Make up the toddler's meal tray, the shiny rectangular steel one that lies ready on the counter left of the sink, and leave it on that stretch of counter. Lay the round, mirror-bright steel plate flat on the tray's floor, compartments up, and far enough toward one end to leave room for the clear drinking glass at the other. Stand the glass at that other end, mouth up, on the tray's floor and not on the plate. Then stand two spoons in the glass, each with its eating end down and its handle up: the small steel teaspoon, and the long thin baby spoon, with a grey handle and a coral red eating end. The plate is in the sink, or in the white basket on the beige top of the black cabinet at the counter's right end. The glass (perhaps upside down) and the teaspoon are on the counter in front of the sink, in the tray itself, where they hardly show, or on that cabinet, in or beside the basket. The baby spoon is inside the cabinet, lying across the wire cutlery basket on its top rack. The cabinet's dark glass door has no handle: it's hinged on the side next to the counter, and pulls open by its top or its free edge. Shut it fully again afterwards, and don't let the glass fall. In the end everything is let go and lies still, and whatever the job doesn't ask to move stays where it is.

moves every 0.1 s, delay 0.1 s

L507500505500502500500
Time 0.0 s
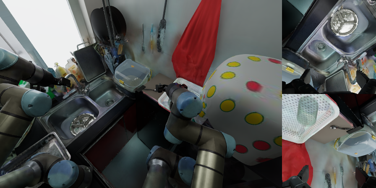C549 R538619375496553585400499496088 L393619370501587550400503497088

L526501518500509498500
L555503536501518496500
L585506551501528495500
L613510558502535494500
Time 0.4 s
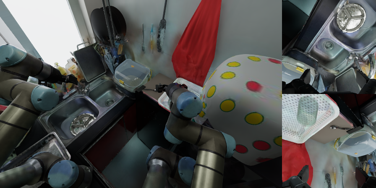C549 R538619375496553585400499496088 L409620382514586549402507517088

L637516557504542492500
L655522549506546490500
L602516527504531493500
L607520517505532493500
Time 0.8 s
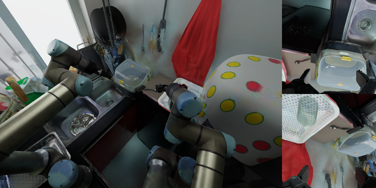C549 R538619375496553585400499496088 L459627401546580538424513564088

L625527508507537491500
L610526506506532492500
L603529493506531491500
L609534481508534489500
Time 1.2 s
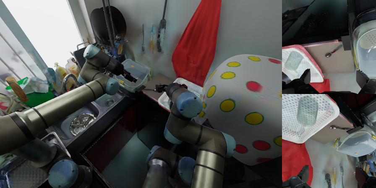C549 R538619375496553585400499496088 L493634404565573523454513588088

L596532482507530491500
L580530475506527491500
L577532468507527490500
L592542456508532487500
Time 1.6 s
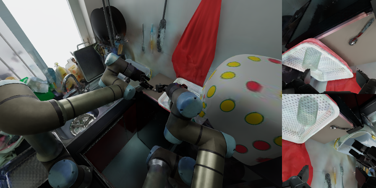C549 R538619375496553585400499496088 L531648395579562499496507600088

L565533462506523490500
L538521475504514493500
L516509489502506497500
L504502498
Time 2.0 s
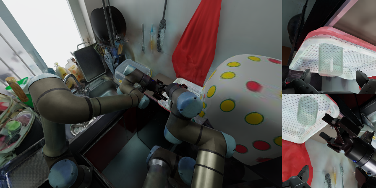C549 R538619375496553585400499496088 L549657385583554485518500598088

L500501500
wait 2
L505504499
L509508498
L513510497
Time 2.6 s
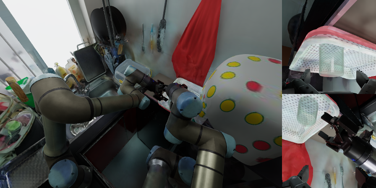C549 R538619375496553585400499496088 L550658385583554485518500598088

L511508498
L511507498
L509507498
L509506498
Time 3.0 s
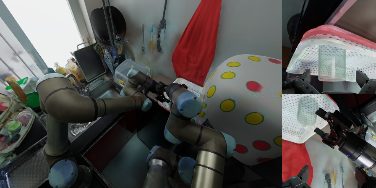C549 R538619375496553585400499496088 L554661384583554485518500598088

L508505499
L508505499
L507505499
L505504499
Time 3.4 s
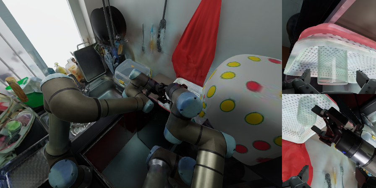C549 R538619375496553585400499496088 L557663384583554485518500598088

L504503499
L504503499
L505503499
L505503500
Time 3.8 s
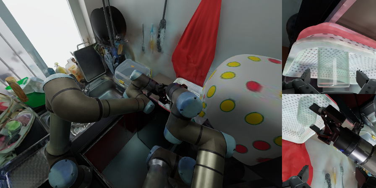C549 R538619375496553585400499496088 L558664383583554485518500598088

L504502500
L504502500
L503502500
L503502500
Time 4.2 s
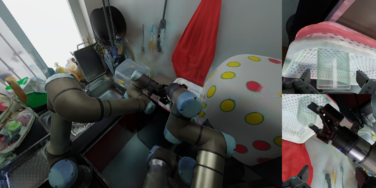C549 R538619375496553585400499496088 L559665383583554485518500598088

L503502500
L503502499
L503502500
L503501500
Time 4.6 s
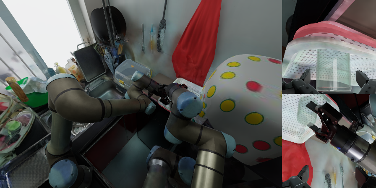C549 R538619375496553585400499496088 L560665383583554485518500598088

L503502500500501500500
L503501499
L502502499
L502502500
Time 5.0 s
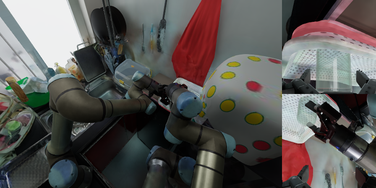C549 R538619375496553585400499496088 L561666383582554484519500598088

L503502500
L503502500
L502501500500500500460
L500500500500500500460
